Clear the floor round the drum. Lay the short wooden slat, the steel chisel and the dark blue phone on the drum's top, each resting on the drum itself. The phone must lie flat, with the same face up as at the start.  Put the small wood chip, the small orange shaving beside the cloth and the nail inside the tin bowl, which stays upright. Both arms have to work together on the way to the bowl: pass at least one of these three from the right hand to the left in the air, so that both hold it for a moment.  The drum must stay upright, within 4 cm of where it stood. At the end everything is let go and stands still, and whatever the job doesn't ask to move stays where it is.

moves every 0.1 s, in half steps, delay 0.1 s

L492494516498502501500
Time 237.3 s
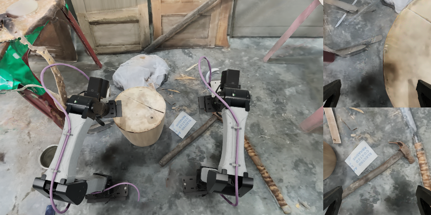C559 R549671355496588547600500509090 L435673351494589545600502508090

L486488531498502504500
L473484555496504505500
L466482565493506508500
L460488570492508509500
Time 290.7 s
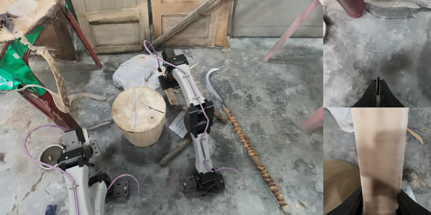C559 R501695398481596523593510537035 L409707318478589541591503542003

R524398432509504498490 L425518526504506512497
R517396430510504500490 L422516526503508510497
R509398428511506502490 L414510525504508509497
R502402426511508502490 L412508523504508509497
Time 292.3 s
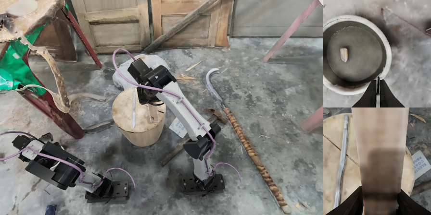C559 R481667361489592539598503521035 L358730321486596526588500548003

R507516490505530494490 L442512513
R516524498498522494490 L462512509498502504497
R516530501494514495490 L475512506498502504497
R513538498491508494490 L476516508498502504497
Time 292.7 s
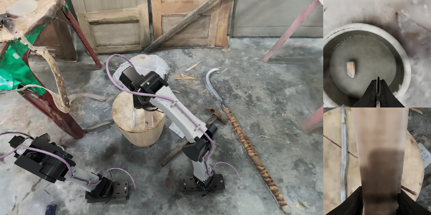C559 R479669358495592540600502510035 L352736322489597524588498548003

R509538498489504496490 L479518506
R506532498490504497490 L479512506
R506526501490504500490 L481508504500502507497
R506524498492502499490 L487508502
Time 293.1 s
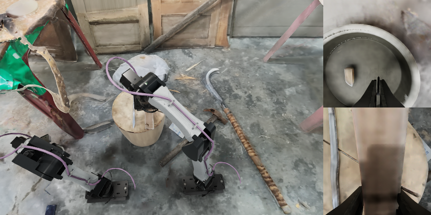C559 R480674358498593536600500508035 L350740323489597523588498548003

R505526496492502499490 L491512502
R506526495492502499490 L491512502
R505526496490500500490 L488514501
R506520498492500499490 L488508501
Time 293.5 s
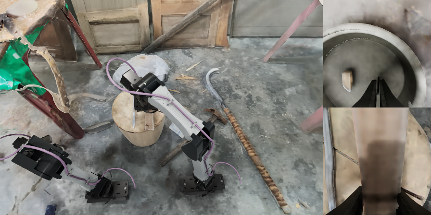C559 R480677358498595532600500507035 L350743323489597523588498548003

R506514498494500499490 L490502503
R506512495 L491496502
R506508495 L491496502
R506506495 L493496500
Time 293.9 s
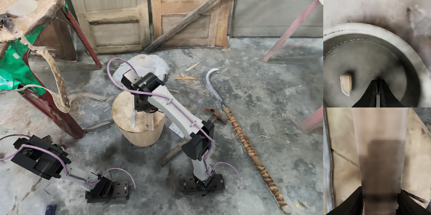C559 R480678358497595530600501507035 L350744323489597524588499548003

R508506497 L493496500
R508504497 L493496500
R508502497 L494496499
R505500496 L496496501
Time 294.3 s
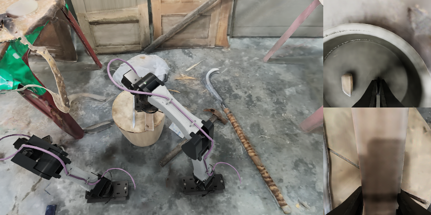C559 R480679358498596529600500507035 L350744323488597523588499547003

R506498498 L494496502
R506500498 L494496502
R505500496 L494496502
R505500496 L497496502
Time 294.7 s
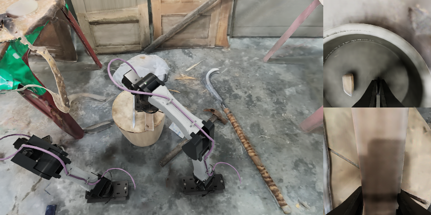C559 R480679358497595530600501507035 L349744323488597523588500547003

R506500498
R506500498
R506500498
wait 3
R503500500500500497528 L503500500499500498514
R503498500500500497528 L502500499499500498513
R503496500499500498525 L500496500500500500510
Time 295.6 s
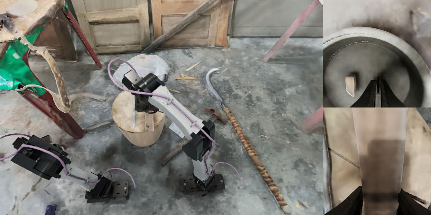C559 R480679358498596529600500508049 L348743323487596523588501547011

R497492502
R492492506 L502480499
R488490507504502505500 L500462500
R486490508505502506500 L500446500500492500500
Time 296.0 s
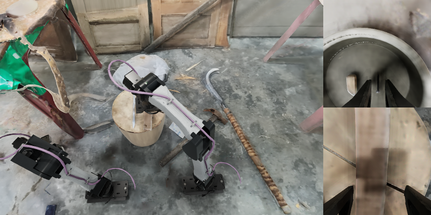C559 R482680357500596528600497508062 L349743323488597523588500547016

R486490508505502506500 L498434501501484502500
R486494508504502505500 L501440494501470502500
R489498506 L503450488501458502500
R491484504508502504500 L506466475502448499500
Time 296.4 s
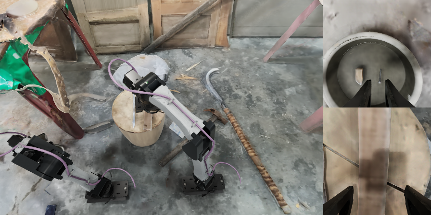C559 R482678357499596529600499508062 L348736323486597522584500554016

R494470505514502502500 L509472468502444499500
R494448505522500503500 L512478456502442499500
R494434502528496504500 L513482448500440497500
R513452518517484502500 L513486438499438498500
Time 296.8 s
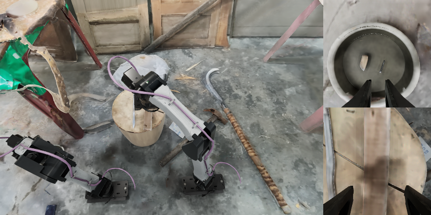C559 R480673359497593536600500507062 L349733319483597518569499573016

R533466535510474503500 L512488436499438498500
R549474553505468504500 L515488434500440500509
R553478561503468508500 L514488435500440500509
R543482555504464509500 L514488435500440500511
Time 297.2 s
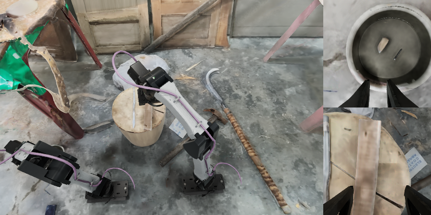C559 R486671366496592539599498514062 L350732311481597513546497589022

R537486553504462509500 L514490435500440500507
R532492553506462511500 L517492435500440500510
R531500554504462509500 L517492435499440498507
R527510557504462509493 L518492437499440498509
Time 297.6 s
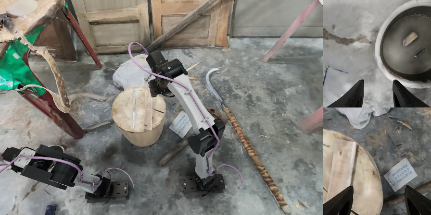C559 R496670376490592539597500525062 L351731302479597507519497598035

R524522559503460508493 L515492436498440501506
R519538563502460506493 L519494436498440501509
R515548564500458507500 L519494436498440501507
R513556560500458507495 L519494436497440500510
